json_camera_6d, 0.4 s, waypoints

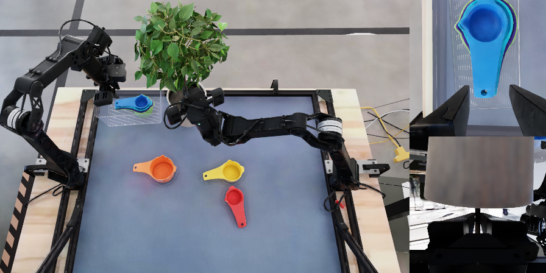R -58 -147 950, -41 -74 52, -90 40 -15, 9. L -310 -156 1048, 25 39 89, 6 91 -41, 33. Camera 1027, 1 -42 -91
{"right": {"position": [-0.058, -0.147, 0.950], "rotation": [0.100, 0.535, 0.839, -0.904, 0.400, -0.147], "gripper": 0.009}, "left": {"position": [-0.310, -0.156, 1.048], "rotation": [0.965, -0.155, -0.209, 0.057, 0.909, -0.412], "gripper": 0.033}}

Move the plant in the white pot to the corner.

{"right": {"position": [-0.057, -0.153, 0.941], "rotation": [0.075, 0.530, 0.845, -0.909, 0.385, -0.161], "gripper": 0.000}, "left": {"position": [-0.310, -0.156, 1.049], "rotation": [0.965, -0.156, -0.209, 0.057, 0.908, -0.414], "gripper": 0.032}}
